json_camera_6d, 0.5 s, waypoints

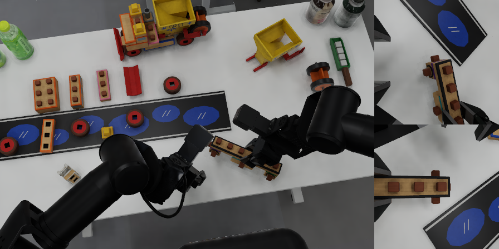R 161 80 1061, -39 29 88, 40 -81 44, 31. L 8 111 1034, 27 -2 96, 79 58 -21, 55. Camera 1113, 0 -31 -95
{"right": {"position": [0.161, 0.080, 1.061], "rotation": [-0.834, -0.516, -0.197, 0.396, -0.807, 0.438], "gripper": 0.031}, "left": {"position": [0.008, 0.111, 1.034], "rotation": [0.555, -0.814, -0.170, 0.787, 0.580, -0.211], "gripper": 0.055}}

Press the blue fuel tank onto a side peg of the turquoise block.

{"right": {"position": [0.130, 0.043, 1.025], "rotation": [-0.772, -0.618, -0.149, 0.414, -0.667, 0.619], "gripper": 0.000}, "left": {"position": [-0.066, 0.113, 1.056], "rotation": [0.504, -0.863, 0.008, 0.850, 0.495, -0.180], "gripper": 0.075}}
